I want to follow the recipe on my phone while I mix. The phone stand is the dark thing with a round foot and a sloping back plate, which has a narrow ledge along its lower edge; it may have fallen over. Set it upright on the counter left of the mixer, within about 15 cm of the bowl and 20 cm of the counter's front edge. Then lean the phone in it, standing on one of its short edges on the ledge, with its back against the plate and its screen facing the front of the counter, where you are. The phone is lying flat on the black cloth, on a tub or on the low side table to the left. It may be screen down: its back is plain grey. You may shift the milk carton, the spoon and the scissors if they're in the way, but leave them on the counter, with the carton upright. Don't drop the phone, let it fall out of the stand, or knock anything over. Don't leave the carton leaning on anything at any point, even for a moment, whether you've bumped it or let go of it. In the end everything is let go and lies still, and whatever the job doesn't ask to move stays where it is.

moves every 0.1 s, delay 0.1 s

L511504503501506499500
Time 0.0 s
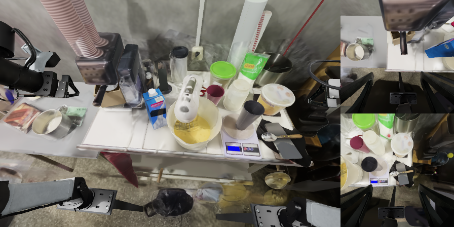C555 R610582314504587548600501490098 L407582330502588547600500494099

L522507506501512498500
L533510508502517498500
L539509509503521497500
L541510508503522496500
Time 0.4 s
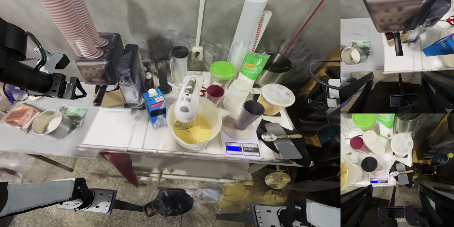C555 R610582314504587548600501490098 L413586332508588546599499484099

L541509507504523496500
L542509507504523496500
L543509507504524496500
L543510507503524496500
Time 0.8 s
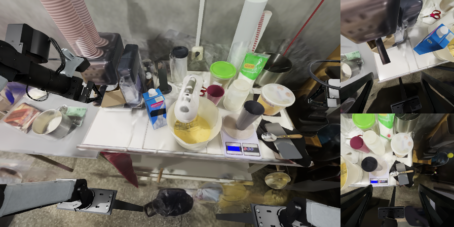C555 R610582314504587548600501490098 L425590336521586546593498463099

L543512507503524496500
L543514508502524496500
L543513507502523496500
L543513506503523496500
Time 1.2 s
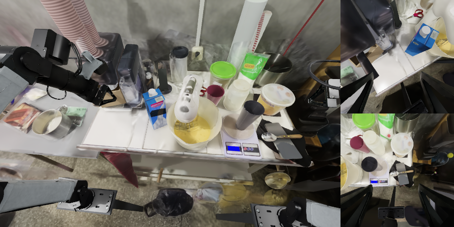C555 R610582314504587548600501490098 L438594339534584543582496442099

L543513506503523496500
L542514505503524496500
L541514505503523496500
L530509502502517497500
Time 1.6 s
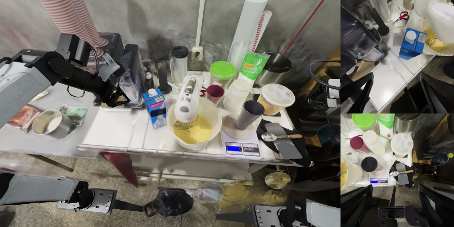C555 R610582314504588548600501490098 L450599342545582537567497426099

L527507501502516497500
L526506502503515497500
L527507503503514497500
L522506501502512497500
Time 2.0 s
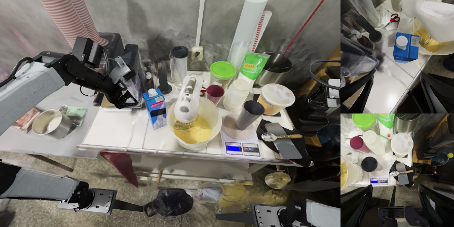C555 R610582314504588548600501490098 L458602343551580532556497417099

L518505501501510497500
L516504501501509498500
L516503501501509498500
L516501501502508497500
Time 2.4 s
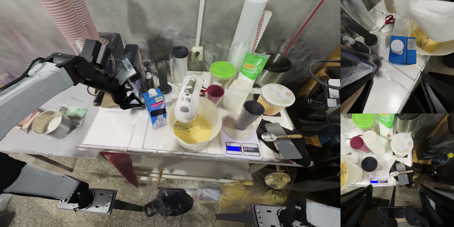C555 R610582314504588548600501490098 L462604344554580528549497413099

L515499502503508497500
L515499501502508497500
L514500501501507497500
L512498502502506497500
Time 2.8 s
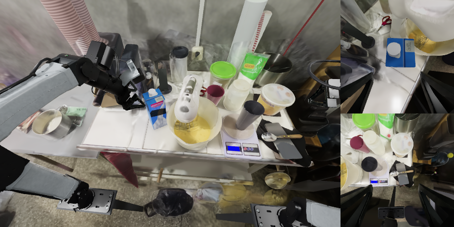C555 R610582314504588548600501490098 L464606344555579525545497411099

L510495501502505497500
L508494501502504497500
L508495501502504498500
L507495501502503498500
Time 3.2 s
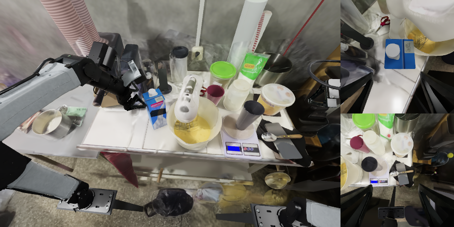C555 R610582314504588548600501490098 L465606344556579525543497410099

L507495501502503498500
L506494501502502498500
L504495501
L503496502
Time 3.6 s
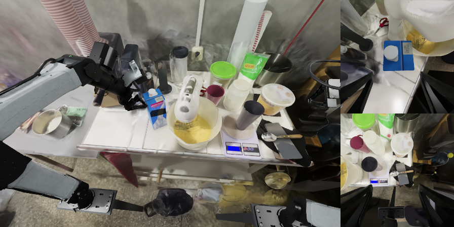C555 R610582314504588548600501490098 L466606344557578524541498409099

L501496502
L501497501
L500497501
hold
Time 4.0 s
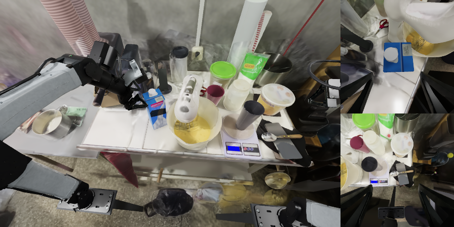C555 R610582314504588548600501490098 L467606345558578524541498409099

hold
hold
hold
L508509502
L515517505
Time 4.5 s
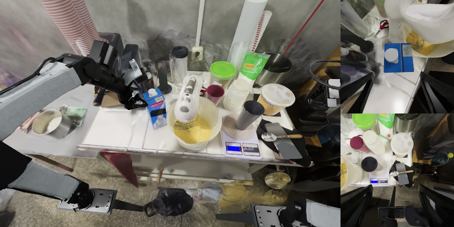C555 R610582314504588548600501490098 L468605345559577525541499409099

L513519503
L509527500494498502500
L507529500494497503500
L507531500495497503500
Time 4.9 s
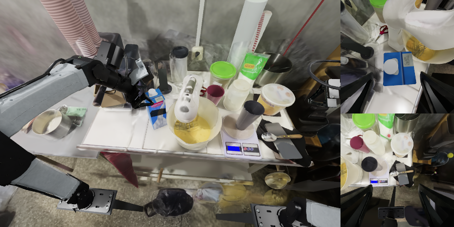C555 R610582314504588548600501490098 L474606348561575526538501407099

L504529498495497504500
L501526498495496504500
L500524499495496503500
L500523499495496503500
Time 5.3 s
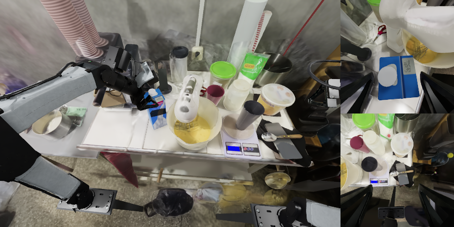C555 R610582314504588548600501490098 L477610348562575526537501407099

L499524498495497504500
L500524498495497504500
L500524498495497504500
L498522498495496503500
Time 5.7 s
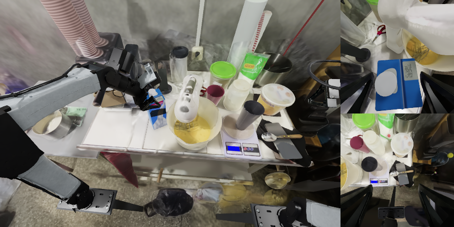C555 R610582314504588548600501490098 L479612349561575525537500407099

L496520497496496503500
L494517496496496504500
L494517496496497504492
L494515496496497504492
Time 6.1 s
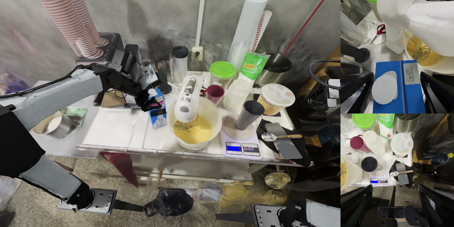C555 R610582314504588548600501490098 L480614349561575525538500407097

L494515496496497503484
L495513497496498503484
L496509498497498502484
L498504499499499501484
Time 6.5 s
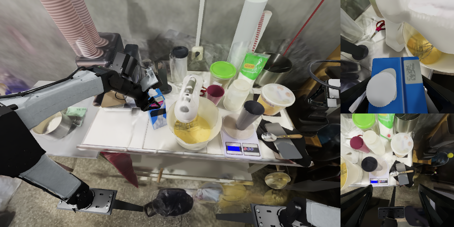C555 R610582314504588548600501490098 L479616349559577524539499408076

L497504500499499501484
L497504500499499501485
L497503500499499501487
L498503500499499501488
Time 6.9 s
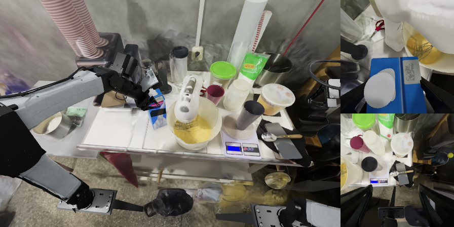C555 R610582314504588548600501490098 L479617348559577524539498408068

L498503499499500501492
L499503499499500501492
L499503499499500501492
L499503499
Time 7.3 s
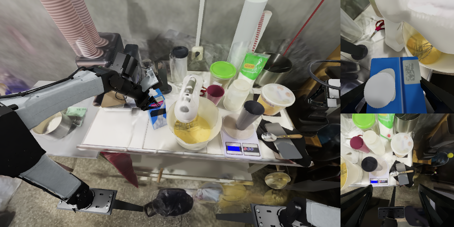C555 R610582314504588548600501490098 L479617348559577524539498408068

L499503499
L499503499
L499502500
L499502500
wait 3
L496490498500499500490
L492479496500497500490
L481474492500493500490
L470470487500489499490
L462470485501486498490
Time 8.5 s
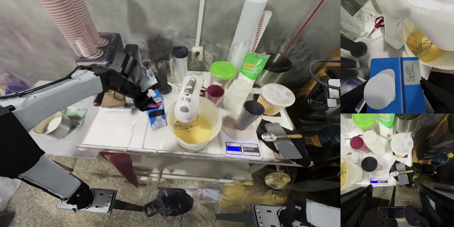C555 R610582314504588548600501490098 L476617346556580523541497409067

L459469485503484497490
L460469487505484496490
L460469488506484495490
L461469488507484495490
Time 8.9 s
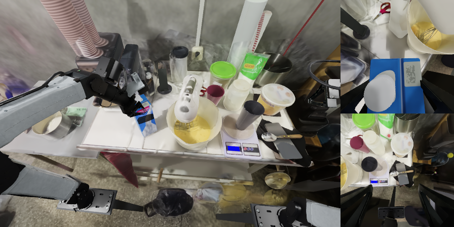C555 R610582314504588548600501490098 L463616339550583526554494416067

L461468488507484496490
L462467488508484496490
L463467490509484495490
L463467491511484495490
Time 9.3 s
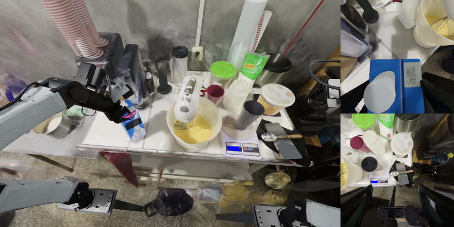C555 R610582314504588548600501490098 L450617333543585531568493427067

L464467491511485495490
L464467492512485496490
L465467493512485496490
L465466495513485496490
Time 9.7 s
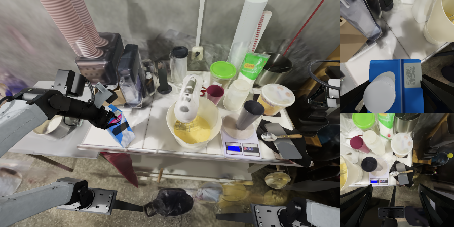C555 R610582314504588548600501490098 L436617327535586537580493441067

L464467497514485497490
L464467501515486497490
L464467504515486498490
L464467508516487499490
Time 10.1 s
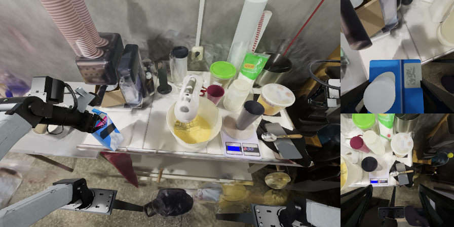C555 R610582314504588548600501490098 L421617323526587543591493459067

L466467511517489499490
L465468516517489500490
L466469520517490501490
L478469519516494502490
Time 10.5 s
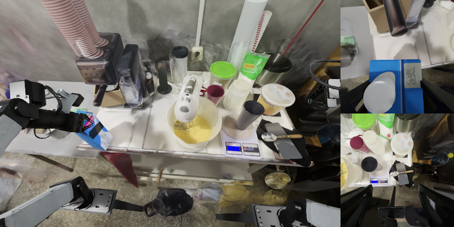C555 R610582314504588548600501490098 L408617324517586548597494478067

L482472521515496502490
L484473522516496501490
L480474524516495502490
L482476521514496503490
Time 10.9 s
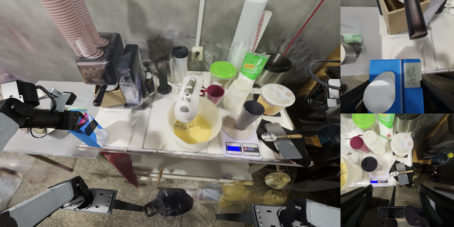C555 R610582314504588548600501490098 L402617326512584552599494486067

L486480517512498503490
L488483516512499504490
L488486515511499505490
L489489514510500505490
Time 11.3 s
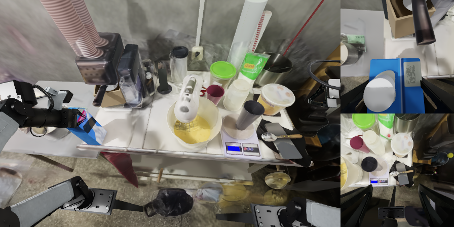C555 R610582314504588548600501490098 L400617329512582555599493490067

L489491512509499505490
L488494512508499505490
L487496510507499505490
L488496509507499505490
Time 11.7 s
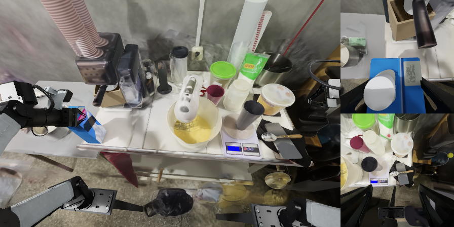C555 R610582314504588548600501490098 L399617331511580558599493490068

L489495508506499505490
L489494507505499505490
L488493507505499505490
L488493507505499505490
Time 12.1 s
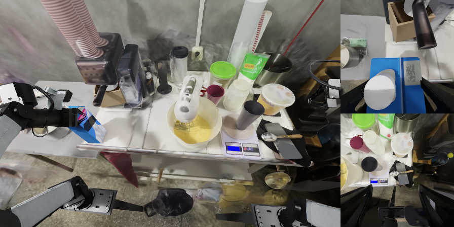C555 R610582314504588548600501490098 L399617331511579560599493490067

L488493507505499505490
L489493507505499505490
L489493507505499505490
L492495505505499505490
L495496503505500505490
L497497501504500505490
L496498502503500505490
L498500500502500504490
L499501498502499504490
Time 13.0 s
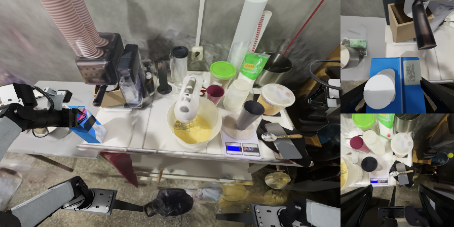C555 R610582314504588548600501490098 L399617331511578561599493490067

L501502497501500504490
L502503497501500503490
L500502497
L499502497
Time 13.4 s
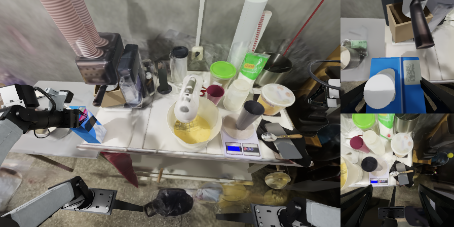C555 R610582314504588548600501490098 L400617330510578562599496489067

L498502498
L499502498
L499502498
L499502498
L498502498
L498502498
L499502498500499501533
L499502498500499501533
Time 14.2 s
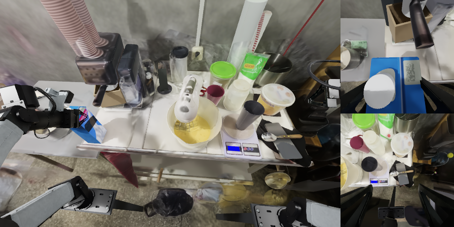C555 R610582314504588548600501490098 L400617330510578562599496489074

L498498500501499502518
L500488504505500501500
L501488505505501501500
L501488505505501500500
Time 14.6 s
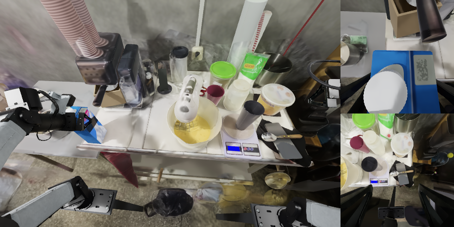C555 R610582314504588548600501490098 L399621329508581559600496492098

L501482498504501500500
L500475492504501500500
L500465485504502500500
L498459482505502501500
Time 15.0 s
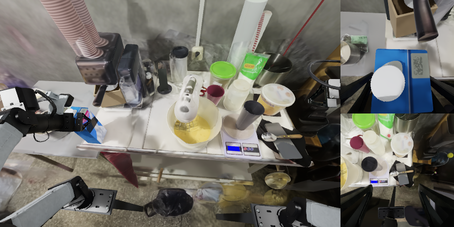C555 R610582314504588548600501490098 L400617326508581559600496492098

L502456484506503502500
L507455487506503503500
L517458495507504503500
L524462502508503504500
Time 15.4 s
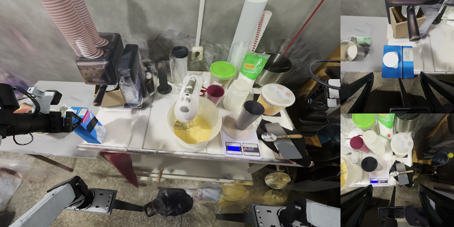C555 R610582314504588548600501490098 L401605320507579561600498492098

L531471508508502503500
L531478510506499502500
L529485515506496501500
L527488518506494500500
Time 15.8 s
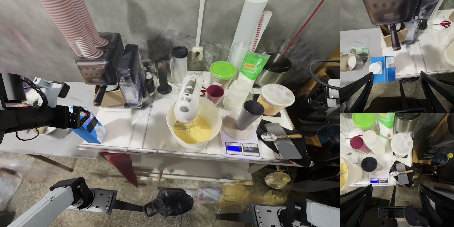C555 R610582314504588548600501490098 L414597322511574567598502482098

L526494519506493499500
L525500520505493499500
L525507520503493499492
L526516520501494500492
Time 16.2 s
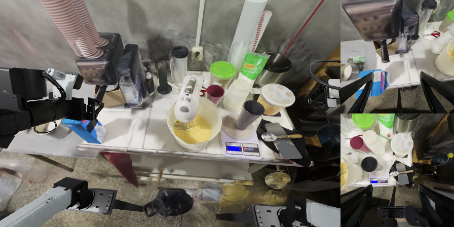C555 R610582314504588548600501490098 L426592328514566574598502480096

L526518520501494500484
L526518519501495500484
L526519519501495501488
L527518519502495501500
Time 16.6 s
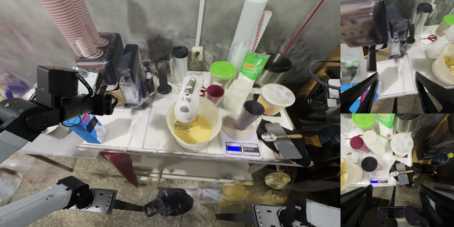C555 R610582314504588548600501490098 L438596335515563576598501480076

L528518519503495501500
L527519519503496501500
L527520519503496502500
L527520519502496502500
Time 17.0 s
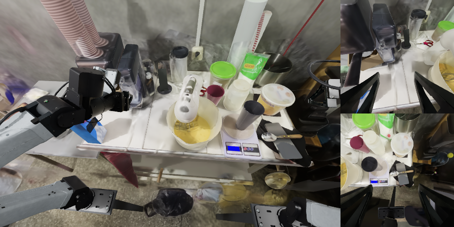C555 R610582314504588548600501490098 L451599342516558580598499480073

L527521519502496502500
L527519520503496502500
L528517521504496501500
L528515522505496501500
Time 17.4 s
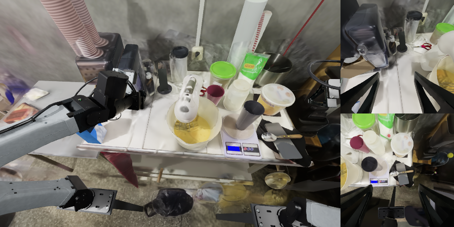C555 R610582314504588548600501490098 L462605348516555582598500481073

L527512525506496501500
L526509528506496501500
L524507533507496501500
L522507535507496500500
